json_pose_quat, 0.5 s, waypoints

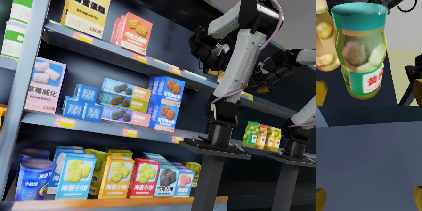R 277 -260 305, 82 0 -57, -2 -100 -2, 94. L 244 8 316, 3 -97 -22, -100 -4 4, 93. Camera -401 646 91, 88 -47 1, -46 -86 23
{"right": {"position": [0.277, -0.260, 0.305], "rotation": [0.005, -0.887, 0.014, -0.462], "gripper": 0.094}, "left": {"position": [0.244, 0.008, 0.316], "rotation": [0.443, 0.571, -0.535, 0.438], "gripper": 0.093}}

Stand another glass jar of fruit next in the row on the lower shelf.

{"left": {"position": [0.258, -0.038, 0.307], "rotation": [0.430, 0.572, -0.540, 0.444], "gripper": 0.094}}
